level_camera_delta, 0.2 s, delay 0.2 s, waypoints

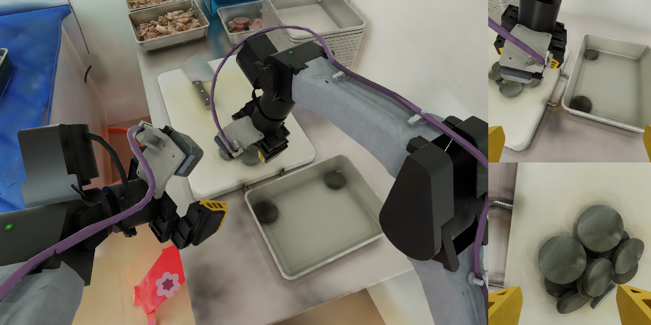R 14 492 406, -26 95 19, -59 -31 74, 61. L -71 375 229, 68 48 55, 64 -2 -77, 93. Camera 593, -1 81 58, 100 1 0

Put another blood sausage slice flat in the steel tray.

R490512509500500500501 L501499500500500499500
